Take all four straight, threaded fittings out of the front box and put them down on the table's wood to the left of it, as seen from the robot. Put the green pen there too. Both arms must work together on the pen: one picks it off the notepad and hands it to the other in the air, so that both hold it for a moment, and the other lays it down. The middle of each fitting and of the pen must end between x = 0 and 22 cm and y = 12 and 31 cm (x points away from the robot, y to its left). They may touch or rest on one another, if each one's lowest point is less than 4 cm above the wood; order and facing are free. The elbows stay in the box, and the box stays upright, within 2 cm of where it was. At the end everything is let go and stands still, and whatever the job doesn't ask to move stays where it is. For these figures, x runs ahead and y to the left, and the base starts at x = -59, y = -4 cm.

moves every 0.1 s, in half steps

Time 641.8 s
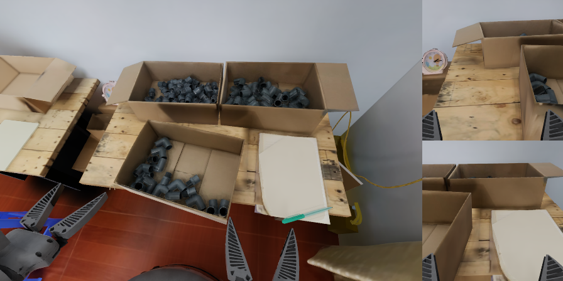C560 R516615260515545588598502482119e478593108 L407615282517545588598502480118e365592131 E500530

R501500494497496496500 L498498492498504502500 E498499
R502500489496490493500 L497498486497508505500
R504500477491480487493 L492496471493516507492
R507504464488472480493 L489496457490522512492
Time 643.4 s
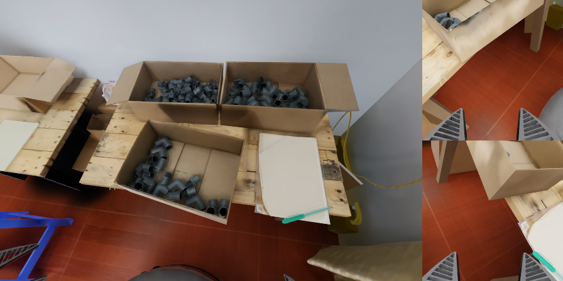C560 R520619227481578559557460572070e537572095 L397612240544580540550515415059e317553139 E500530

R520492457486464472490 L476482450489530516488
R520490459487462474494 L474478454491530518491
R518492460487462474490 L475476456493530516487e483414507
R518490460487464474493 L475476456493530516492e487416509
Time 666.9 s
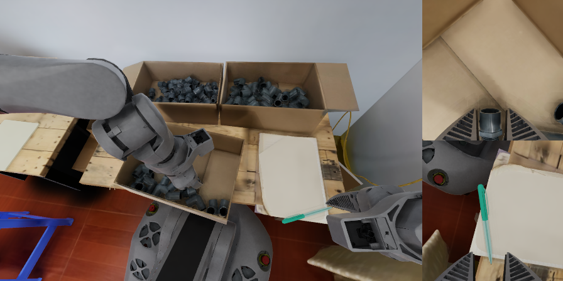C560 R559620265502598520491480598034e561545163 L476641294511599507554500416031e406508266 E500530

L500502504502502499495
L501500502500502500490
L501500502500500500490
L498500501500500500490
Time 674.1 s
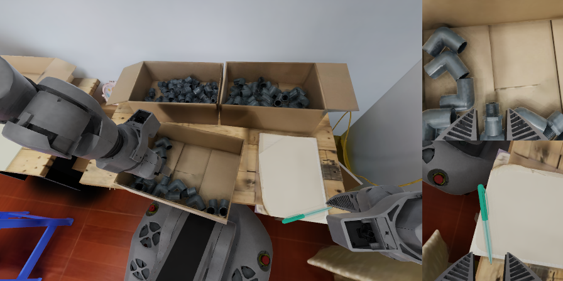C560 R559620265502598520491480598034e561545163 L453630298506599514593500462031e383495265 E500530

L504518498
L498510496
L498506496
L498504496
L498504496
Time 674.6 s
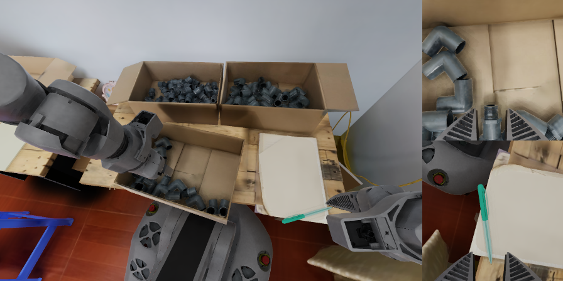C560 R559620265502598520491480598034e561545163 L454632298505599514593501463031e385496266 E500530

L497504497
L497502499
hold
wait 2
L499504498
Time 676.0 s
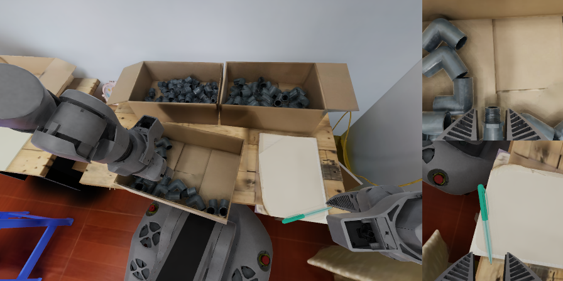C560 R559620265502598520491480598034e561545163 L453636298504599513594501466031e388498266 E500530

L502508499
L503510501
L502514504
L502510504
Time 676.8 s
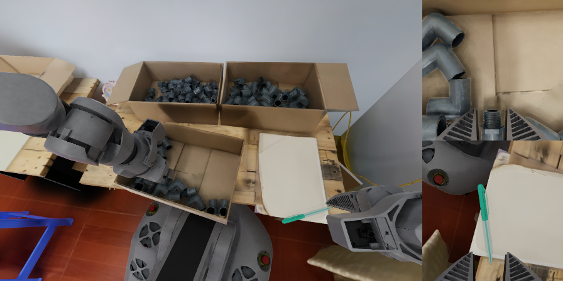C560 R559620265502598520491480598034e561545163 L453640298504599513594501467031e389500267 E500530

L502508504
L501504502500500500495
L501502502500500500495
L501500502500502500490
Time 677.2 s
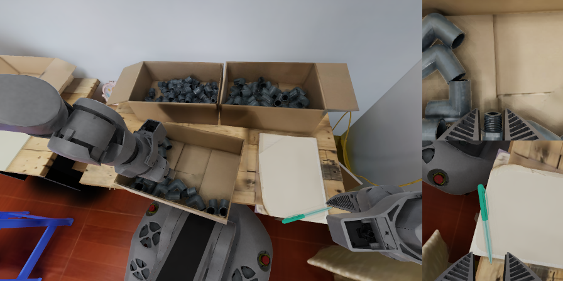C560 R559620265502598520491480598034e561545163 L453641299504599513594501467024e390501267 E500530

L502500499500502500490
L501500497500502500490
L501500497500502500490
L501500497500500500495
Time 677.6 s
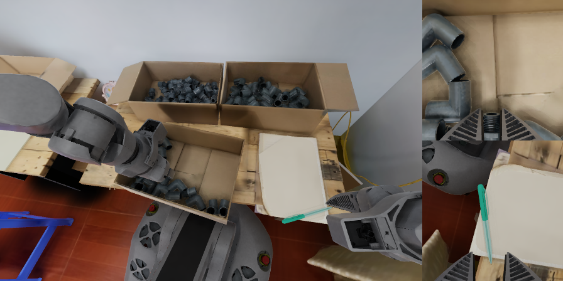C560 R559620265502598520491480598034e561545163 L453641299504599513594501467019e390501267 E500530

L501500497500500500495
L501500497500500500495
L502500499499500498505
hold
L499500498
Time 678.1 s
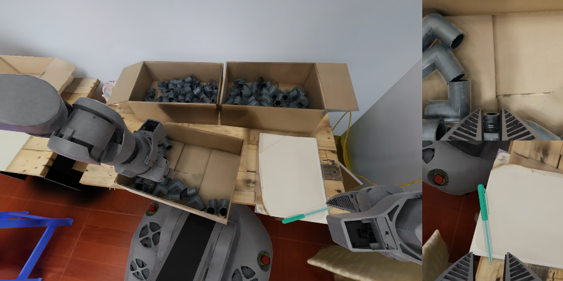C560 R559620265502598520491480598034e561545163 L453641299504599513594500467019e389501267 E500530

hold
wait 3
L501492502
L501484502
L502458506
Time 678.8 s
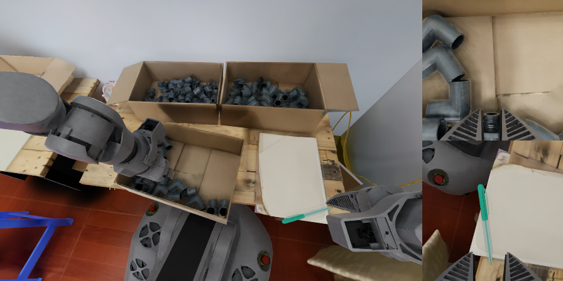C560 R559620265502598520491480598034e561545163 L453639299504599513594500466019e388499266 E500530

L504438509502500499500
L501410513507500495500
L495392515508500494500
L478386526510502494500
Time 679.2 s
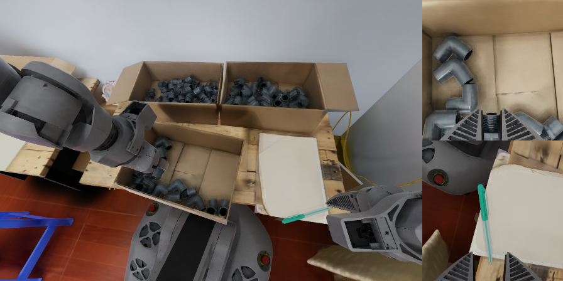C560 R559620265502598520491480598034e561545163 L453622300507598516594499465019e381491263 E500530

L460392534510504494500
L432418550508506494500
L414438559507510495500
L401464563503510497500
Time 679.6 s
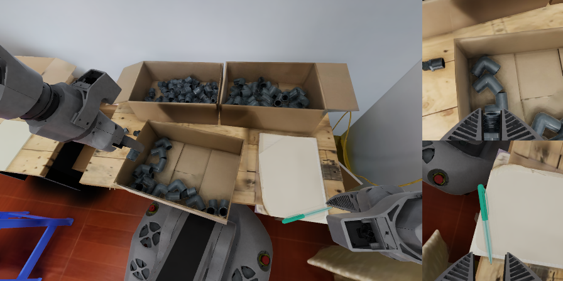C560 R559620265502598520491480598034e561545163 L438608310511597520591499459019e366485258 E500530

L396480567502510499500e444500480
L391496567500510500500e455510486
L395498565500510500500
L400524557498508501500
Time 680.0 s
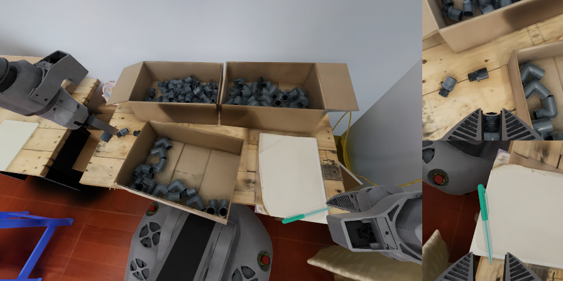C560 R559620265502598520491480598034e561545163 L420607322512597520588499452019e358487255 E500530

L408550549497506503500
L431582531492504506500
L451602518490502506500
L473612507490502506500
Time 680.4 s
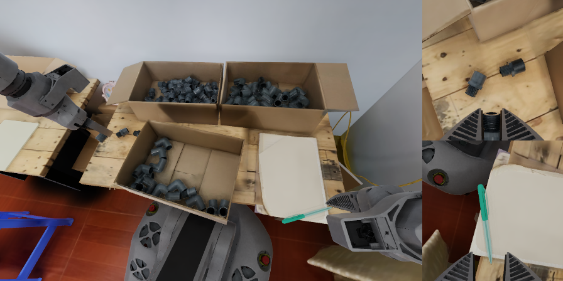C560 R559620265502598520491480598034e561545163 L405624330509598515585500448019e361495260 E500530

L490612502492500506500
L497590499495500504500
L497568499e520544518
L496538502
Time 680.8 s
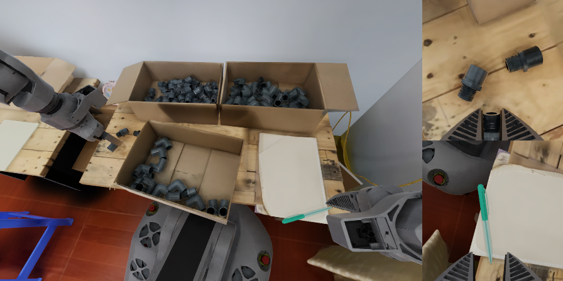C560 R559620265502598520491480598034e561545163 L404640330507599512585501447019e367504265 E500530

L496522500
L499508503
L500500504
L500498506
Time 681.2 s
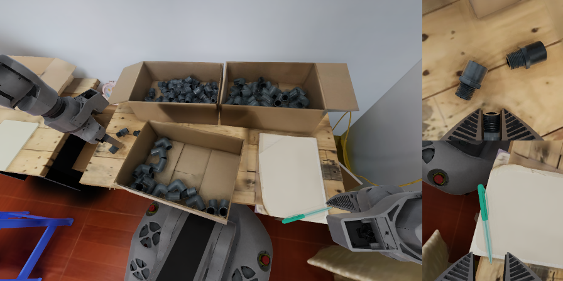C560 R559620265502598520491480598034e561545163 L404642330507599512585501447019e368505265 E500530

L500498504
L500498504
L500498504
L500498504
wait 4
L500500500498500501514
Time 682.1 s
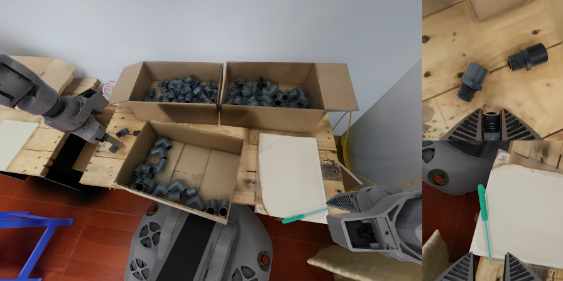C560 R559620265502598520491480598034e561545163 L404642330507599512585501448021e368505265 E500530

L500500500498500501511
L498502496498500501506
L498500496
hold
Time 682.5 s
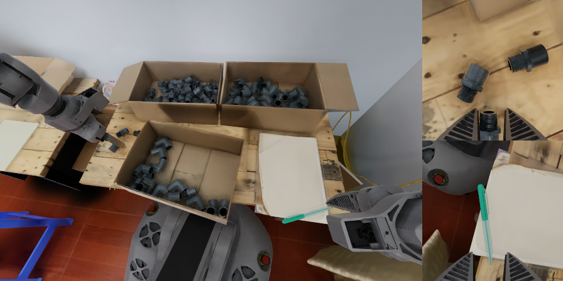C560 R559620265502598520491480598034e561545163 L404642330507599512585501448029e368505266 E500530

hold
L502484499
L501470497
L503434497
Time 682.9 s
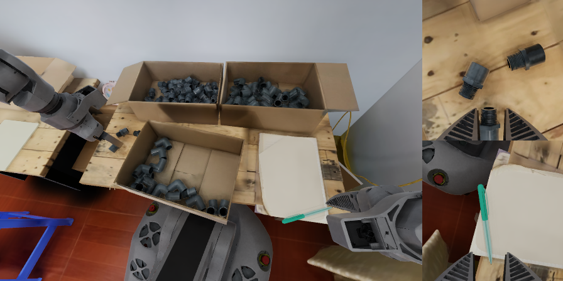C560 R559620265502598520491480598034e561545163 L403640330506599511585501448029e368504265 E500530

L503406497
L514386492502504499500
L524380486504506498500
L549398471504512498500
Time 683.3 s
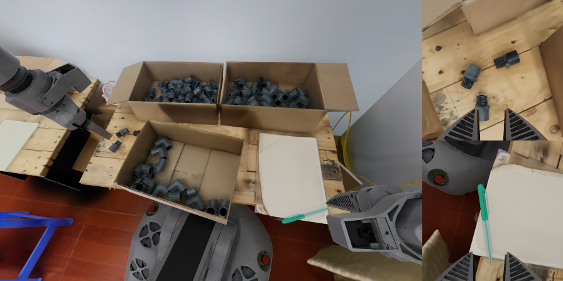C560 R559620265502598520491480598034e561545163 L407618326507599512584501445029e364493261 E500530

L567416459504518498500
L587446444504524498500
L598468440506526498500
L606486437506526498500
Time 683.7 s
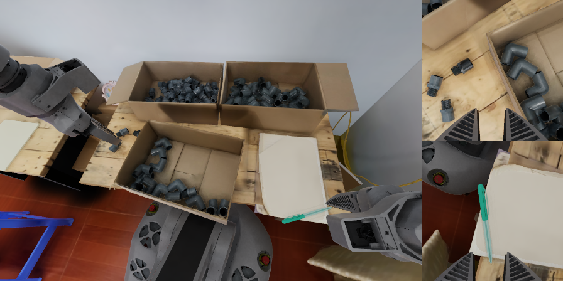C560 R559620265502598520491480598034e561545163 L424609314510599513573501432029e365486258 E500530

L609494435506528498500
L609496433506528498500
L607498429506528498500
L605504430504528498500
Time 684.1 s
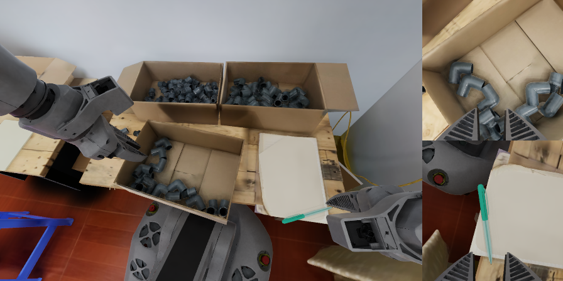C560 R559620265502598520491480598034e561545163 L446608301514598514558503419029e373483259 E500530

L603508431502528499500
L595526437500528500500
L589540439499528503500
L570564456497526503500
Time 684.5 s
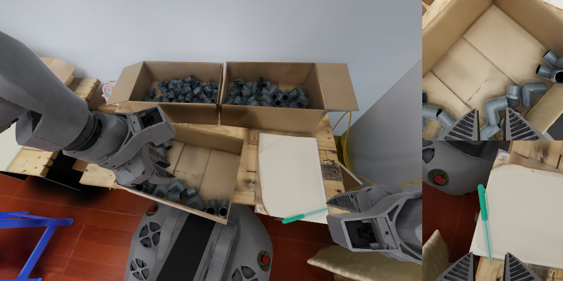C560 R559620265502598520491480598034e561545163 L465613290516598512541504409029e386485261 E500530

L558580467493526505500e568560524
L534586477492520508500e561566522
L514590481490516508500
L509564490492512506500
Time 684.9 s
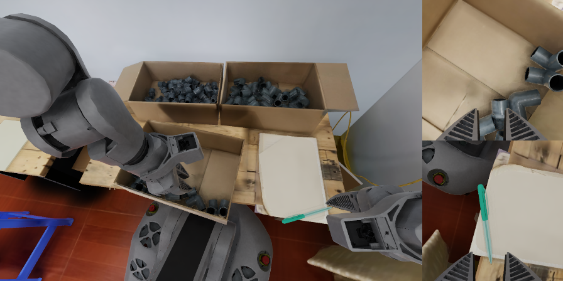C560 R559620265502598520491480598034e561545163 L472628287514599505528501404029e398495265 E500530

L505542491495506504500
L502520495
L501508497
hold
